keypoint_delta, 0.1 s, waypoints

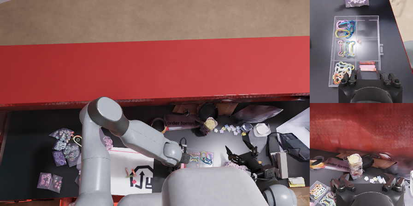R 373 1065 240, -24 59 77, 95 0 30, 89. L 141 1250 162, 29 96 -5, -15 0 -99, 50. Camera 1271, 0 92 38, 100 0 0

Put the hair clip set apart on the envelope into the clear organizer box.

L495475501490500488505500504
